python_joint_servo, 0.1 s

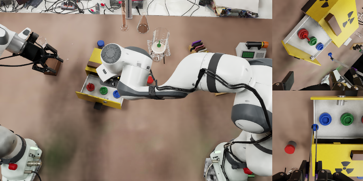R joints 73 15 -10 -105 -20 124 -93, 343 21 266, 35 -8 -93, 23 97 1, 23. L joints -22 -17 19 -148 -49 114 -4, 371 341 272, -14 -75 -64, 54 -60 59, 65. Camera -198 -30 1184, 44 -1 -90, 2 -100 2
right.servo_j([1.281, 0.266, -0.173, -1.838, -0.357, 2.163, -1.615])
right.gripper.move(0.023)
left.servo_j([-0.378, -0.289, 0.336, -2.585, -0.854, 1.989, -0.069])
left.gripper.move(0.065)

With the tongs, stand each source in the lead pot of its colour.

right.servo_j([1.278, 0.370, -0.166, -1.720, -0.339, 2.141, -1.614])
right.gripper.move(0.000)
left.gripper.move(0.064)
